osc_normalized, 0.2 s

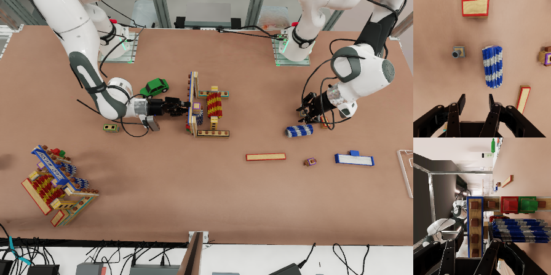R 444 -56 175, -1 100 0, 0 0 -100, 53. L 449 453 120, -2 -31 -95, 100 1 -2, 53. Camera 839 24 935, -32 0 -95, -1 100 0

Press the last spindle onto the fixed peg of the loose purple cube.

[0.000, 0.000, 0.000, 0.000, 0.000, 0.000, -0.22, -0.099, 0.120, -0.027, 0.014, 0.006, -0.002, -0.22]
